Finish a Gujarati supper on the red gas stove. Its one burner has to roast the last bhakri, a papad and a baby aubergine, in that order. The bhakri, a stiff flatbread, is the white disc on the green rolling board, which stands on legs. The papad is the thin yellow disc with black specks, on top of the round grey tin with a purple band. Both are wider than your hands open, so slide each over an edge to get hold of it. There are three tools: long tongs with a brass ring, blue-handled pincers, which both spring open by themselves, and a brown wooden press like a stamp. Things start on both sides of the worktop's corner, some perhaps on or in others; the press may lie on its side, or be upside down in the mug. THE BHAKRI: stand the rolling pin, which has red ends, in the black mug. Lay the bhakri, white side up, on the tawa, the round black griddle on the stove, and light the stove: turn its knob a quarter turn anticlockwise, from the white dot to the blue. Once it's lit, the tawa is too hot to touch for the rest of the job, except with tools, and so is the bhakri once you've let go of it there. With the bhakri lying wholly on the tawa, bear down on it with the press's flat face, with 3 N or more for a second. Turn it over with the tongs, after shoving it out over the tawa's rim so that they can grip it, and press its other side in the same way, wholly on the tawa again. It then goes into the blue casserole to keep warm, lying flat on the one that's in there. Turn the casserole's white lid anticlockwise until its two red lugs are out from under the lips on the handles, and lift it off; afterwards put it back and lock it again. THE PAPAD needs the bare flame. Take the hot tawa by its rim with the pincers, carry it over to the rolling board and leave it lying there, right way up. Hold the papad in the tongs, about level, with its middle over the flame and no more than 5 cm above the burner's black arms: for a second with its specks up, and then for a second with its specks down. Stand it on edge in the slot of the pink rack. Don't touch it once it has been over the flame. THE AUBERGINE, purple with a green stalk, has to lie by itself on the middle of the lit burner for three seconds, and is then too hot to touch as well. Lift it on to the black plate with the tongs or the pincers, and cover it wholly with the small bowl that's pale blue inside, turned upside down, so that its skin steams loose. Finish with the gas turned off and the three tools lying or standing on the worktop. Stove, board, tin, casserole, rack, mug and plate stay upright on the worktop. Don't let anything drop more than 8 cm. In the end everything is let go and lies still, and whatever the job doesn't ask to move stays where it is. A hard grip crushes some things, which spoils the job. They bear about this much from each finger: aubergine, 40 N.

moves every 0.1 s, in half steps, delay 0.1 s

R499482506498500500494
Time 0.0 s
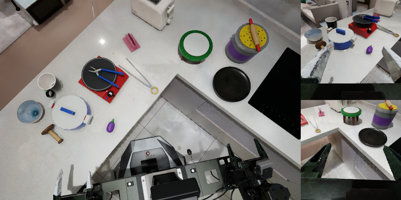C576 R590681257481521596598501519101 L429678229487515598599500513101

R498462512496500497494 L498504500
R494424534491502494482 L498504500
R493400554487504494484
R498400583483506493476
R502414600479506492483
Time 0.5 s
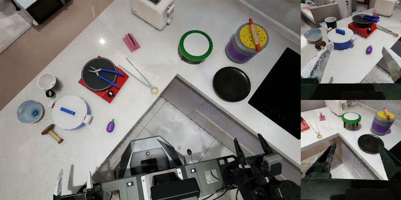C576 R589662265483524596598498518074 L429678229487515598599500513101

R499434615477502494479
R505444627479504494486
R518466637479506494493
R517478641478504496500
R527498644478506496500
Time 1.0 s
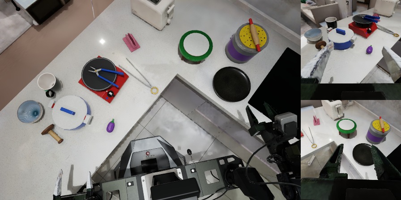C576 R589646289485534593598496518053 L429678229487515598599500513101

R531508645480504499500
R539526644482504499500
R545538643482504499500
R550552638482504501500
R555560633484506501500
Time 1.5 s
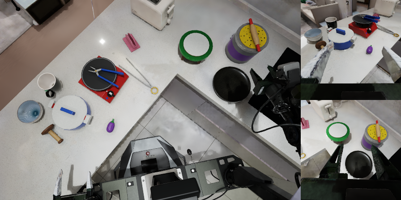C576 R596645321488543589599495516053 L429678229487515598599500513101

R562576626482506501500
R563584620484504501500
R569594611484504501500
R572602603486504502500
R576608594485504504500
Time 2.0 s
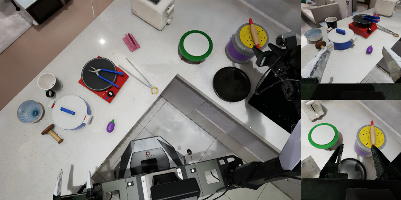C576 R609658348490551585599496514053 L429678229487515598599500513101

R577616588485504504500
R579620576485504504500
R576624565487504504500
R562604545489504502500
R546582530491502503500
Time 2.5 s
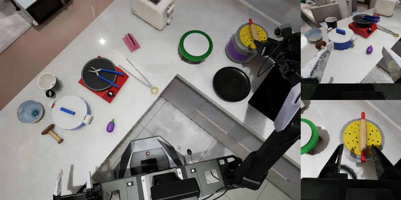C576 R625680366491557581599499512053 L429678229487515598599500513101

R524542514
R511514506
R504500501
R504494503
R504494501
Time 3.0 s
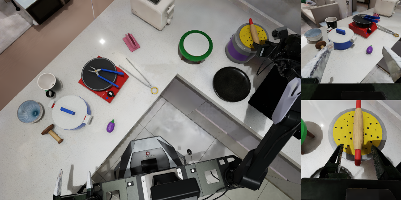C576 R629688369490560580599501511053 L429678229487515598599500513101

R502494500
R502496500
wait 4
R497502506500516500500
R496506512500530500500
R487518530500532500506
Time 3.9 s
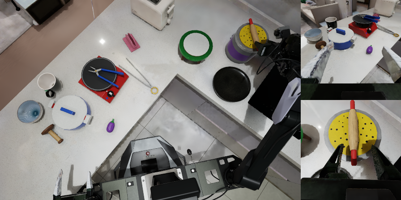C576 R632688369498559580600500502053 L429678229487515598599500513101

R478528547500530500506
R483540554500516500500
R488554549
R496550534
R500542522
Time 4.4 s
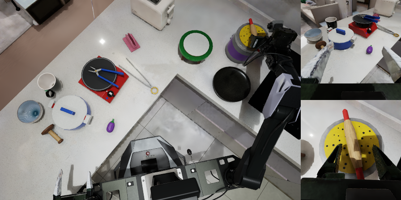C576 R630692379512558581599500486058 L429678229487515598599500513101

R496526512498500502460
R493514507498500502460
R493506503498500502460
R493504503500500500475
R494506501500500500477
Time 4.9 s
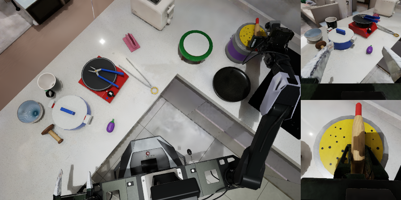C576 R631695381512559580599500486024 L429678229487515598599500513101

R494502501500500500477
R494502501500500500477
R494502501
R496504499
R498502500
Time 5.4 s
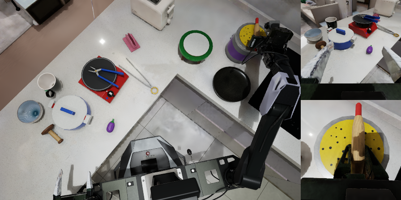C576 R630695381512559580599500485024 L429678229487515598599500513101

hold
hold
R498486500
R498470500
R487446496502498502490
R475428492506496503490
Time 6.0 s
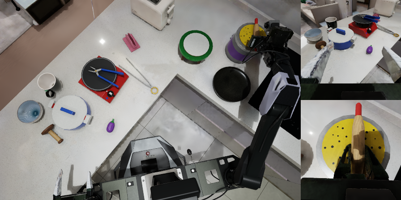C576 R629694381511561578599500486024 L429678229487515598599500513101

R433438477510488504490
R395456462513482506490
R369476448511480510490
R365476445513480510490
R367472446515478509490
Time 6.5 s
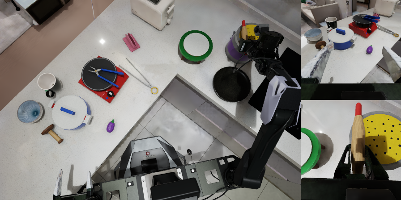C576 R609690373499558581600507496024 L429678229487515598599500513101

R369474446515478509490
R369478446514478511490
R369482446513478510490
R369486446513480510490
R369488446513480510490
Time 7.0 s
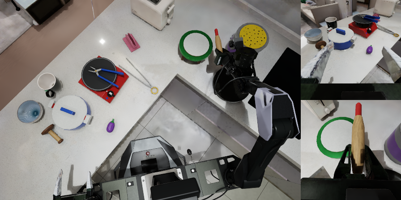C576 R578690360480551584598515514024 L429678229487515598599500513101

R367492446511478510490
R367494446511478510490
R367494448513478510490
R367498446510478512490
R369502446508478511490
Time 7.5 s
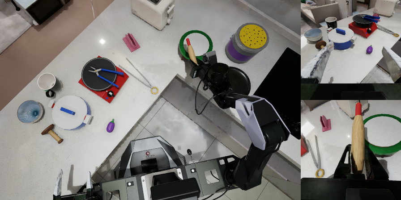C576 R543689346460540583591523534024 L429678229487515598599500513101

R369506446509480510490
R367508446509480510490 L507486509495504495494
R365510443508478511490 L513470518487508492494
R367512444508478511490 L522444548475514482482
R367512446509478510490 L526428573468518474485
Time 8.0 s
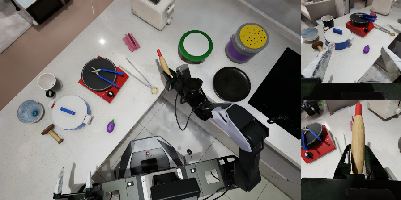C576 R515690334445531578583527548024 L432675232493521597600496508092

R365510445509478510490 L514436602462516469477
R365510445509480510490 L505450616463516468484
R367510446508480511490 L500474626463516464477
R367512446508478511490 L485488629465510464485
R367514446509480510490 L475508628467508464492
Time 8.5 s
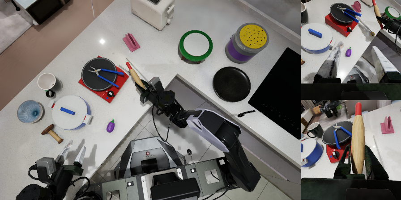C576 R484691321430520568571530564024 L435662257518546587595469496056

R369516444509480510490 L471522629470508463500
R368518442509478510490 L464542622472506463500
R369522444509480508490 L456554616474504463500
R371524444509480508490 L454566604476502464500
R371524444507480509490 L451572599478502464500
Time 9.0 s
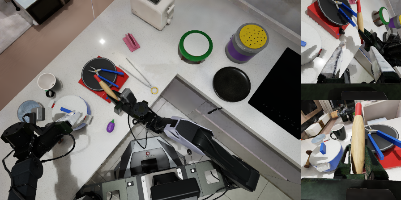C576 R453691308418508557556531577024 L429668286542555572580440500052

R402526455505484507490 L460562568482500473500
R434526469504490503490 L468548545486498484500
R470524487 L487518520495500493500
R490510500 L492502509
R499498506 L498496502
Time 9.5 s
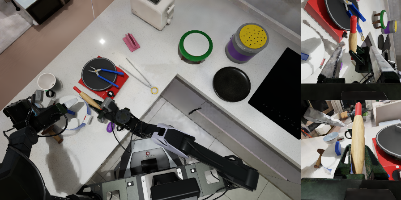C576 R435696300413505549548530582024 L422680299551556565569428508052

R501490506
R503490507
R503490507
R503492505
R501492504
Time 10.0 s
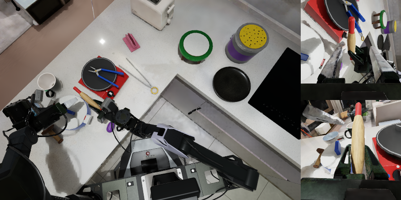C576 R435696300413504549548530583024 L422680299552555565568428508052

R501492504
R502496502
hold
hold
hold
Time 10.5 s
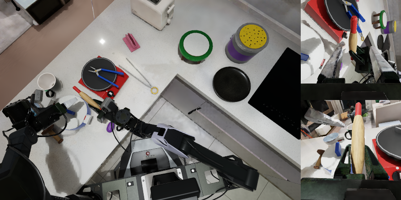C576 R435695300413504549547530583024 L422679299552555565568427508052

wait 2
L509510508
L516520515
L529534523
L536546528500500500500
L534542526
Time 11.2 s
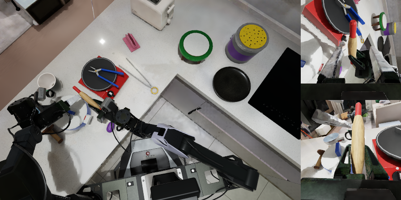C576 R435695300413503549547530583024 L425682303551554567569428506052

L527534521
L518522515
L513516510
L507510505498500500460
L504508501498500500460
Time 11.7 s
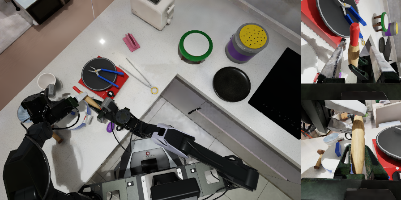C576 R435695300413503549547530583024 L429687307551554567569427506045

L502506500498500500462
L502506500498500500476
L502506500498500500477
L502506498498500500477
L502506498
L502504500
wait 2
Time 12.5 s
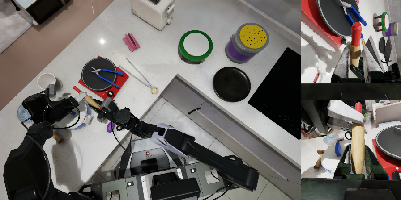C576 R435695300413504549548530583024 L429687307551554567569427506024

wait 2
R500500500500500500536
R500500500500500500536
R500502500500500500529
R500502500500500500510 L498496500
L498496500
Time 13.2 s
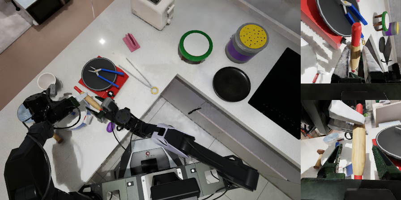C576 R435695300413504549547530583058 L430688307551554566568427507024

hold
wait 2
R509500493
R520498487
R544498477
R560490469
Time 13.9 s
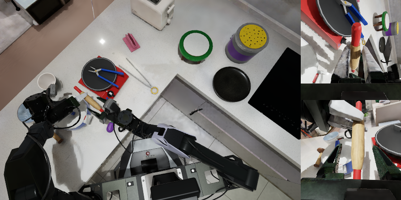C576 R438696299413504549547530583059 L430688307551554566568427507024

R553482472 L485492508503500505490
R536476480 L473486516506500511490
R518480489 L440470535512496524490
R505488495 L417460549517496533490
R500496498 L401454559520494536490
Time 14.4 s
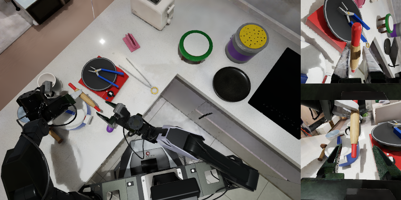C576 R447694294413503549547530583059 L420683313542556571579439502024

L399456560520494536490
L397466560520494538490
L395472560522494540490
L395486560522494540490
L393494561520494540490
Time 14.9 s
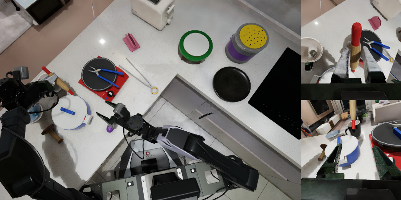C576 R447694294413503549547530583059 L398674326521553582594466497024

L393502561520494540490
L395506562522494540490
L422508544515494529490
L446508530509496518490
L475502514505500509490
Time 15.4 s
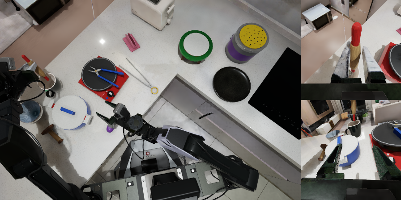C576 R447694294413503549547530583059 L376675339502544590600496499024

L489496506
L496496501
hold
hold
hold
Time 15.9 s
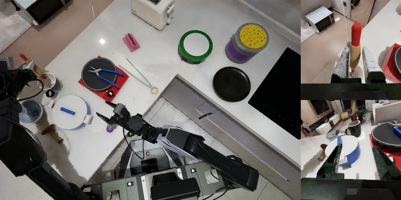C576 R447694294413503549547530583059 L374674340501542591600499499024

hold
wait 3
L500534498
L498566498502500500490
L501600494
L501610496
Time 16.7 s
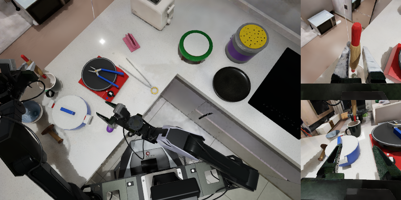C576 R447694294413503549547530583059 L373680341500539592600501499024

L503592496
L505572497
L504544499
L504524501
L504510501
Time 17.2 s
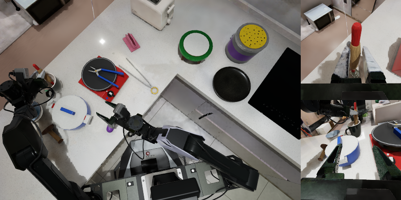C576 R447694294413503549547530583059 L372697340501541591600500499024

L504506501
L504506501500500500540
L504504499500500500540
L504506499498500500532
L506508499498500498512
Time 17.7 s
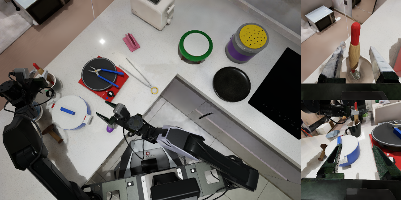C576 R447694294413503549547530583059 L372697340500540592600501499056

L504504501
L502504500
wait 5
R510498514503498496505 L502496488
R520498528504494490506 L500488476
R544496562505490481517 L502478450
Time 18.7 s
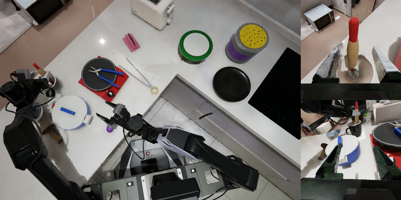C576 R447695293412504547546528584062 L373699339501541591600500499062

R569492599510492475515 L502462429500502502500
R583482621513492472523 L517468408495510503508
R585478624511490471516 L533480396493516503508
R580494619510492475515 L550494391489520502512
R575512612512494478508 L555500387488520502508
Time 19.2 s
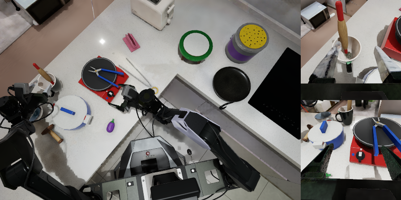C576 R461696313409524535538510592094 L379694319509544589599501489071

R557536582507496481505 L559502386486522502512
R543552560503498484500 L557502386486522502508
R521542530499500492500 L551522397488520500507
R508524511 L548544405490518500500
R503508505 L536552427490512498500
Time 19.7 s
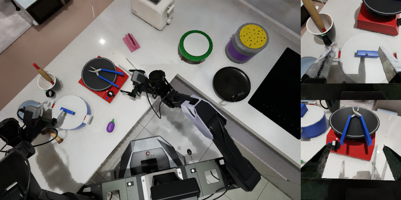C576 R471702327412533534536500593100 L393698293525554581595502469086

R503504505 L525546449492508497500
R502502502 L510522477
L501508492
hold
hold
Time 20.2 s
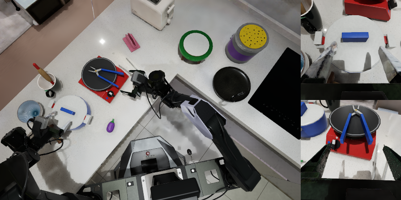C576 R471702327412533534536500593100 L398705285530557577593500464087

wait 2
R487504506
R476508512501500504500
R456522519501500506500
R444538521501500506500
R445544513
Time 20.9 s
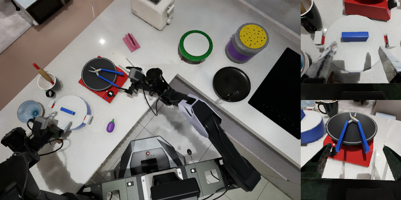C576 R466701332410527535536500593100 L398705285530557577593500464087

R455548505
R469538501
R480528501
R490520498498498498460
R494512499498500498460
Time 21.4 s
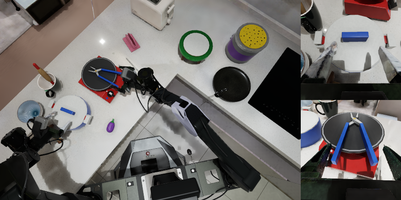C576 R458706334410527534536501593093 L398705285530557577593500464087

R498510498498500498460
R499506496500500498460
R499506496500500498460
R499504496498500498460
R498504498498500500475
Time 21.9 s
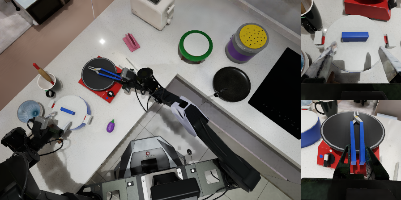C576 R458706334410527534536501593023 L398705285530557577593500464087

R498504498500500500480
R498504498500500500480
R498502498500500500480
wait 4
R498486500
R498470500502498502490
R513452504502502502490
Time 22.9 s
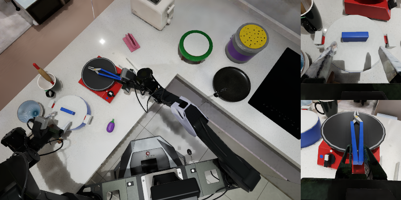C576 R458706334410527534536501593021 L398705285530557577593500464087

R529438509
R573442526502512502490
R613450543504520503490
R643466556504524501490
R650472561504526499490
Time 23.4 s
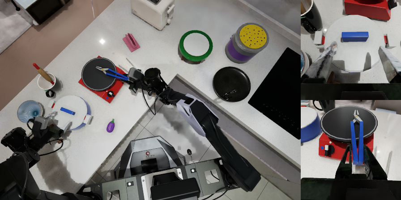C576 R470705334413531538541502591021 L398705285530557577593500464087

R645490554504526499490
R640510549504524499490
R636532547502522498490
R632542548502522498490
R613552543502520498490
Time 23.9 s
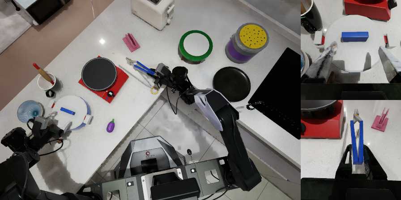C576 R502712344422535553557502582021 L398705285530557577593500464087

R595560536502516498490
R557564522502508498490
R526564512
R509544510
R503524509
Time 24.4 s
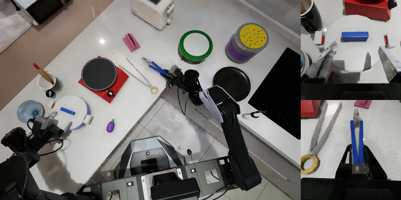C576 R517728348428537559564501577021 L398705285530557577593500464087

R502498511
R504492511
R505490509504502501540
R505486509504502501540
R504486511504502503540
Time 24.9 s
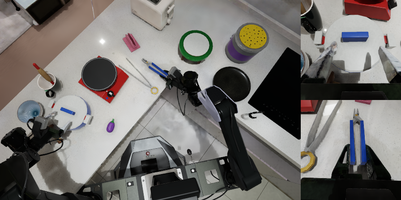C576 R517730348428536559564501577039 L398705285530557577593500464087

R504486511504502503540
R503490509504500501537
R501492504502500500521
R502496502500500500507
hold
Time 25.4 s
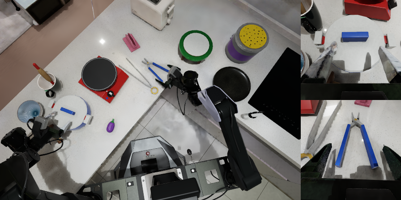C576 R517729349428535560563500577099 L398705285530557577593500464087

hold
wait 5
R502494498 L505508509
R502486498496500497500 L509518520
R502458498 L519532532
R500432500 L524542538
